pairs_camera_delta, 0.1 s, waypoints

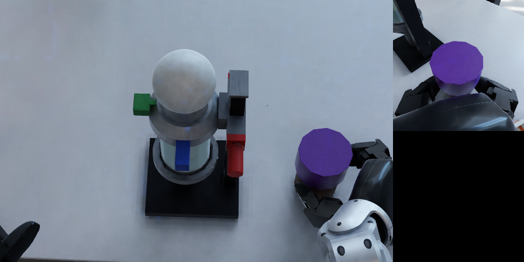R 142 49 908, -56 -22 80, 71 -62 33, 47, tips -16 48 128, -17 104 126, -50 35 57. L -190 56 774, 74 -67 9, -56 -54 63, 95, tips 16 26 124, 16 137 133, 44 38 56. Camera 863, 0 -46 -89

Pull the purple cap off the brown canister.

R: position x=-3 y=+0 z=+1 rotation rx=-0.3 ry=-0.2 rz=-0.4 grip=-47 thumb thumb_x=+0 thumb_y=-1 thumb_z=+0 index index_x=+0 index_y=+1 index_z=+0
